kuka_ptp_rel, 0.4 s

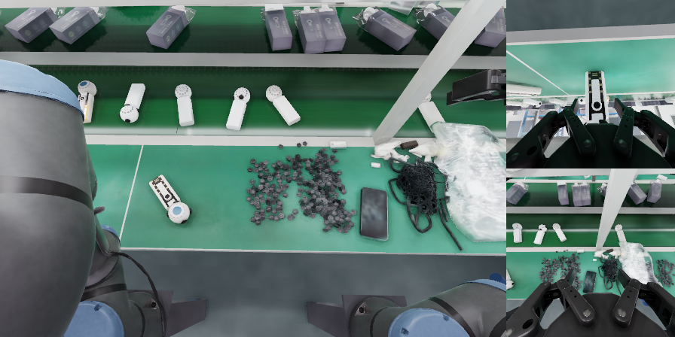R joints -71 -55 -112 -77 81 16, 377 -363 416, 47 -1 -88, 0 -100 1, 88. L joints 23 -69 -157 -72 41 -54, 260 550 84, 82 1 -57, 0 100 2, 74. Camera 77 0 752, 44 2 -90, 2 -100 -1

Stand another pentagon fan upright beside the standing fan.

L: PTP_REL {A1 4.28, A2 3.76, A3 2.01, A4 -9.73, A5 2.23, A6 5.40}
L: GRIP(73.8)
